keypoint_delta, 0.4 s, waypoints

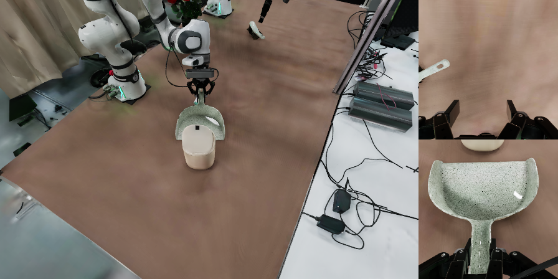R -50 788 829, -1 91 -41, -100 -2 0, 28. L 278 606 1261, -22 98 0, -30 -7 -95, 74. Camera 851, -1 80 59, 100 1 0

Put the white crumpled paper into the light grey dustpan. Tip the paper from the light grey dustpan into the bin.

R498500504476499500532501500 L500500500498499496501500504
